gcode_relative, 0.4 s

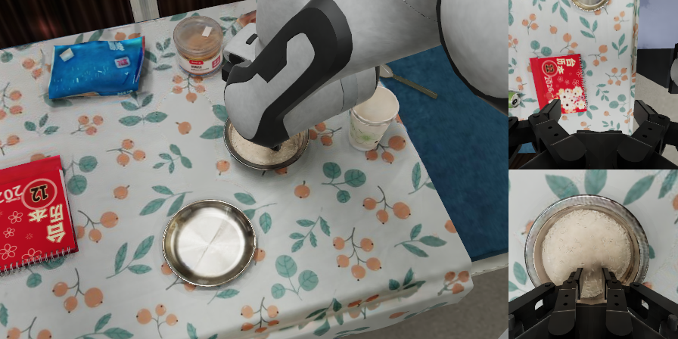R 478 -150 43, 0 0 -100, 65 -76 0, 23. L 327 244 309, -1 2 -100, -100 2 1, 85. Camera 6 25 814, 47 -13 -87, -25 -97 1

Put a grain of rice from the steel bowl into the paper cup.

T1 G91 G1 X-0.1 Y0.2 Z0.3
